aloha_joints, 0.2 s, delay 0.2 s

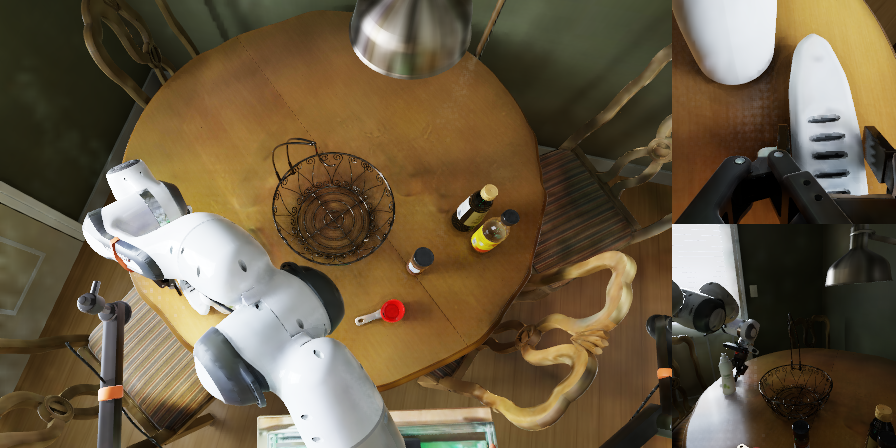R joints 29 63 21 -64 -3 94 17, 410 455 23, -57 -18 -80, -44 89 11, 54. Camera 220 91 1004, 33 0 -94, -2 -100 0
[0.503, 1.099, 0.370, -1.120, -0.057, 1.637, 0.295, 0.62]

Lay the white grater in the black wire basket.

[0.412, 1.092, 0.379, -1.000, -0.044, 1.607, 0.212, 0.17]
